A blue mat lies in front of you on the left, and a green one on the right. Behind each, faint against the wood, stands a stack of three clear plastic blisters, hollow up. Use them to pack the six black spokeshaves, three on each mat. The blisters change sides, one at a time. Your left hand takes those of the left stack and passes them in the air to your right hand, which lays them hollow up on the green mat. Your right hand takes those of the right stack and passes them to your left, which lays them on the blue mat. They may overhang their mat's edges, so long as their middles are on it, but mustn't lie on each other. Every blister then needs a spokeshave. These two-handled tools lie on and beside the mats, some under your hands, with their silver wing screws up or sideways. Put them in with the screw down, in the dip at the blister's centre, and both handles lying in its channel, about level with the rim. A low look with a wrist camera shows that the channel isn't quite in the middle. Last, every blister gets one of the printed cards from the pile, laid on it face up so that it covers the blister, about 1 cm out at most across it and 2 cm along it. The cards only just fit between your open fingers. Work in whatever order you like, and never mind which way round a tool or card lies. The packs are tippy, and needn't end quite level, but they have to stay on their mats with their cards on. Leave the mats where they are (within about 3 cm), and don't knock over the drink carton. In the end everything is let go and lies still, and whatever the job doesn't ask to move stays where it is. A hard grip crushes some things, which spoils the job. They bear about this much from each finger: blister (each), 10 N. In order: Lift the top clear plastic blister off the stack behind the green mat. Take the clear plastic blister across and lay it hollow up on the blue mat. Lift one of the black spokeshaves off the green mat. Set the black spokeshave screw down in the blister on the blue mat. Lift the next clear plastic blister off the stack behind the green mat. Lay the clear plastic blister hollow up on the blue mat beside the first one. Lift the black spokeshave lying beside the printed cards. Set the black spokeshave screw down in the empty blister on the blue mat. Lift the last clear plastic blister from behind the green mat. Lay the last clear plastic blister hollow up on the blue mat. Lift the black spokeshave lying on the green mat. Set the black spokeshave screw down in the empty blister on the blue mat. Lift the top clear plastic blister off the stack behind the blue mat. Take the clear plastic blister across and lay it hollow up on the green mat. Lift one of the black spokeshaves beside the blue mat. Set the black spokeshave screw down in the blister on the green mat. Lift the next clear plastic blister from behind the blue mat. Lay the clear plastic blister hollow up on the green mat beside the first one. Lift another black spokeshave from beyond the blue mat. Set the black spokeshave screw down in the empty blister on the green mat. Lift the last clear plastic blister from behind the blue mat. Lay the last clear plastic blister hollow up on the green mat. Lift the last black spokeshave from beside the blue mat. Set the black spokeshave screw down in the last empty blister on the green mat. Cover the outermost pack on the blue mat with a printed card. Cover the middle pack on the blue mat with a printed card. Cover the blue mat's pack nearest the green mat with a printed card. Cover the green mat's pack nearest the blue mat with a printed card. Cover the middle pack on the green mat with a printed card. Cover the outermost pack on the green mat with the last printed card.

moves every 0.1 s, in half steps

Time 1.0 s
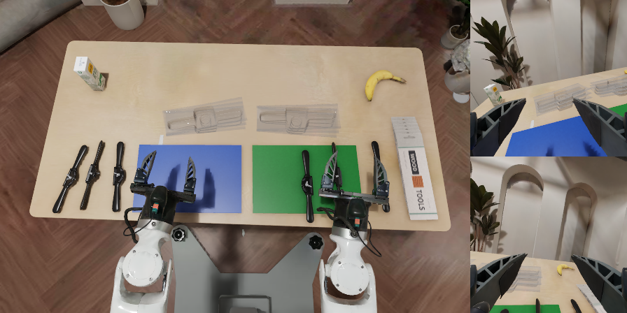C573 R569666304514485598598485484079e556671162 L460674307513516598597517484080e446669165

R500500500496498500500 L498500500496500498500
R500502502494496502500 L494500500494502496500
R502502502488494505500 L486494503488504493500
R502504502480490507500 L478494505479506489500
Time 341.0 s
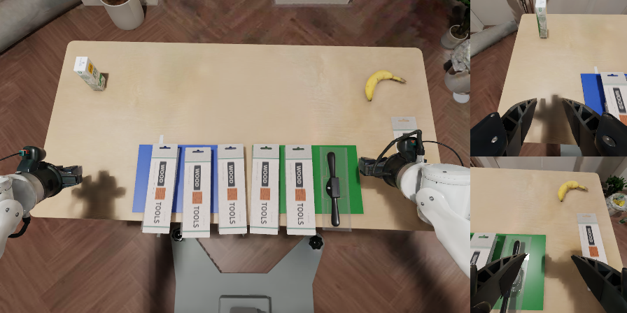C573 R593687307500586551600500500079e619613204 L394680300500586550600500500042e384602193

R555524511498500500500
R553526511
R551526511
R549526511
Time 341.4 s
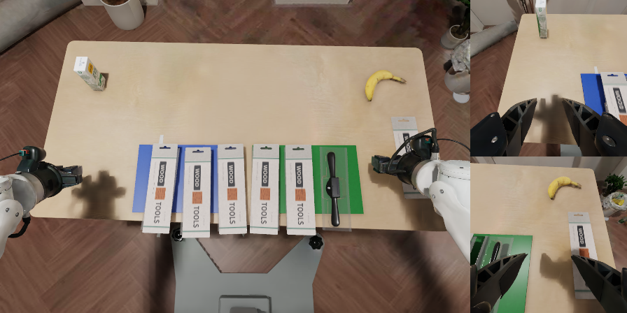C573 R604692309500586550600500501079e618613205 L394680300500586550600500500042e384602193

R549524511
R551524513
R551524513
R549524513498500500500
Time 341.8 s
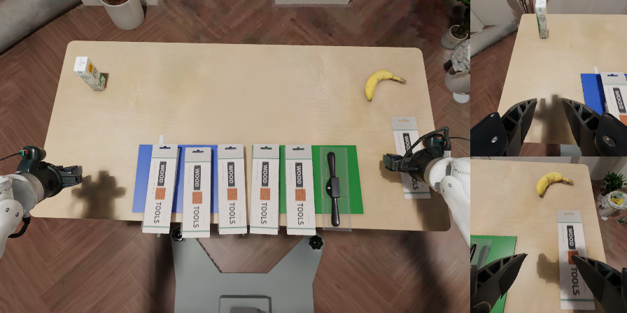C573 R614697312500587550600500501079e617614207 L394680300500586550600500500042e384602193

R549524513
R547518515
R539514514
R527508510
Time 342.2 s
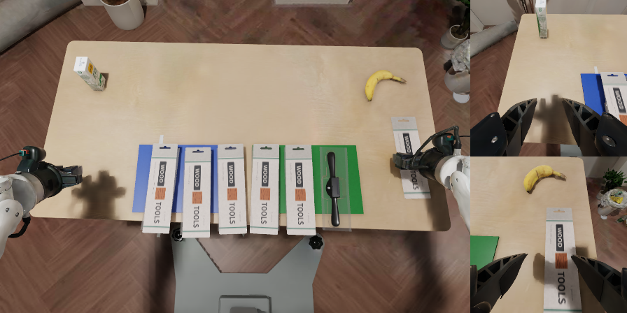C573 R622701314500587549600500501079e614616211 L394680300500586550600500500042e384602193

R521506509
R519504509
R516504507
R514502507
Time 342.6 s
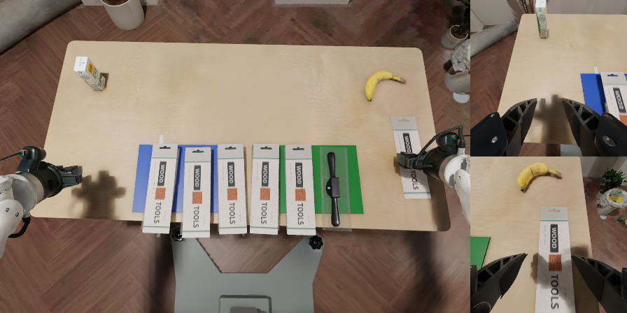C573 R626703315500587549600500501079e613617213 L394680300500586550600500500042e384602193

R512502507502498500500
R510500507
R510500505
R508500505
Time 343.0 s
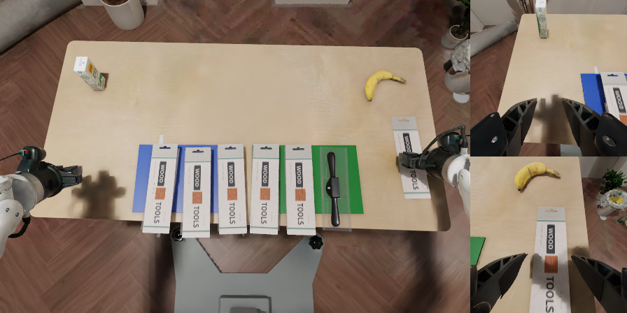C573 R628704316499587550600500502079e612617214 L394680300500586550600500500042e384602193

R508500505
R504500504
R502498502
hold
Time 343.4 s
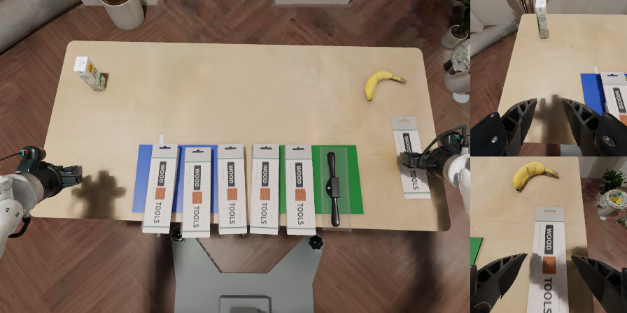C573 R628704316499587550600500502079e611618215 L394680300500586550600500500042e384602193

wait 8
R500504502
R500508504
R498516504
R498526504
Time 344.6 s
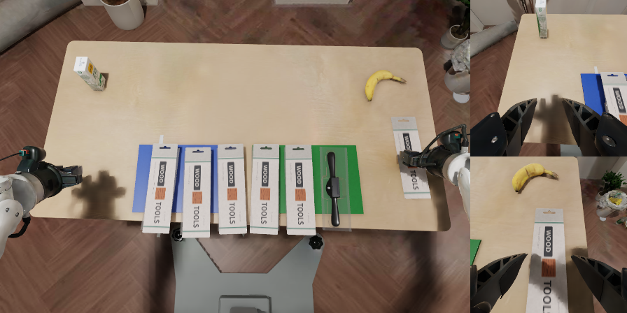C573 R629705317499586551600500502079e610618216 L394680300500586550600500500042e384602193

R498530502
R498526502
R498520500
R498518500
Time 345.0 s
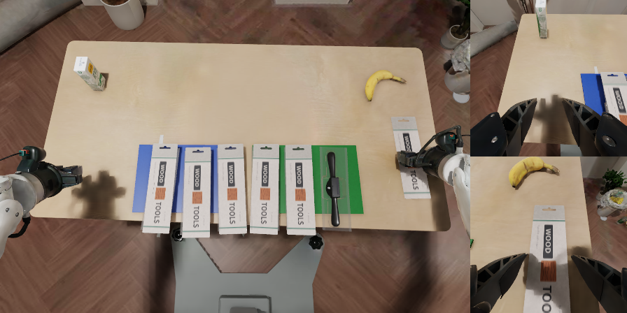C573 R629709318499586551600500502079e608620218 L394680300500586550600500500042e384602193

R498518498
R498516498
R498514496
R498514496
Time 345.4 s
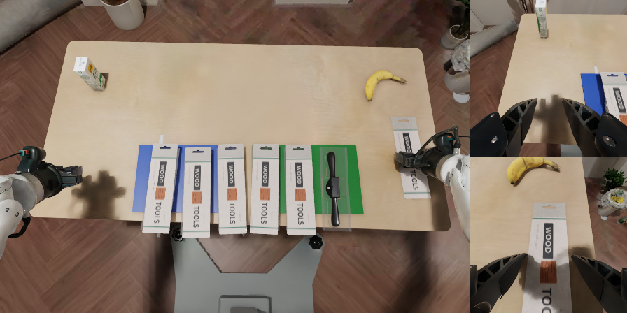C573 R629711318499586550600500502079e607621219 L394680300500586550600500500042e384602193

R498516498
R498512498
R498508498
R498504498
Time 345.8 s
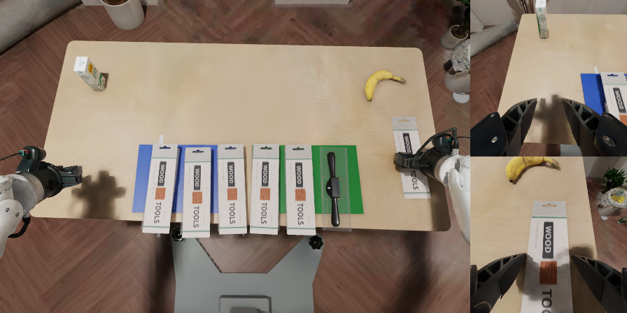C573 R629712318499586550600500502079e606622220 L394680300500586550600500500042e384602193

R498504498
R498504498
R498504498
R498504498
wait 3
R500502498498500500488
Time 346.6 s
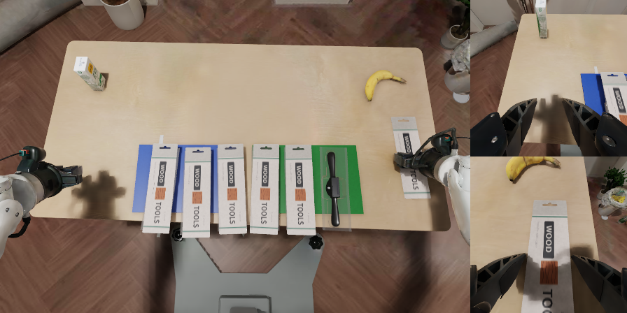C573 R628713318499587550600500502077e606622220 L394680300500586550600500500042e384602193

R500502498498500500488
R502500498500500498492
R502500498500500498494
R502502498500500500494
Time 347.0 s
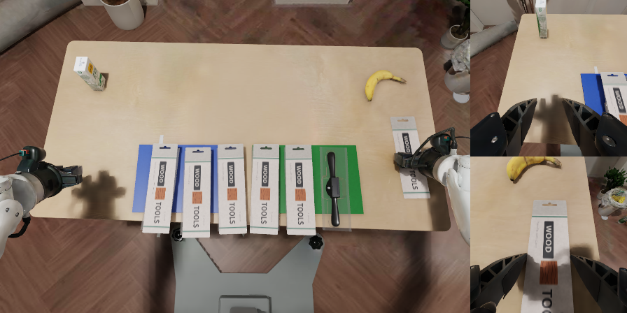C573 R628713318499587550600500502074e606622220 L394680300500586550600500500042e384602193

R502502498500500500494
R502502498500500500504
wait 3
R500498500
R500494500
R500476498
